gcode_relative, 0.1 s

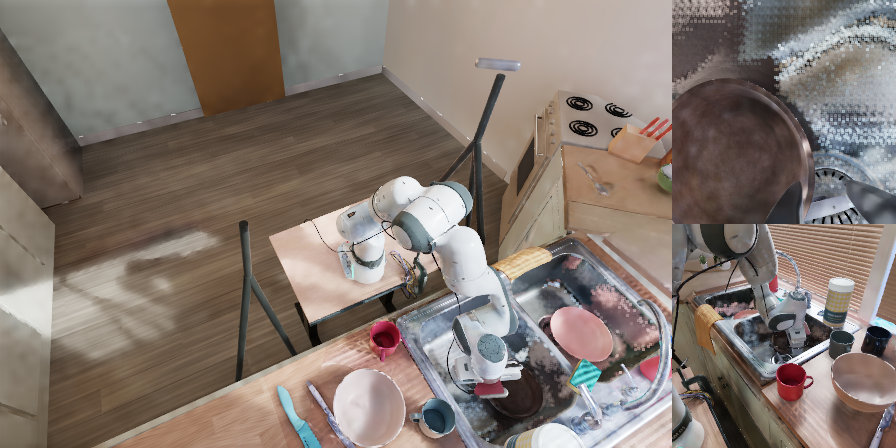R 552 132 -121, 10 23 -97, -42 -87 -25, 40. Camera 650 -459 1124, -57 29 -77, 45 90 0

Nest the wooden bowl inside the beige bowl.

G91 G1 X0.2 Y0.4 Z-1.2 A0.0 B0.0 C0.0 S39.7
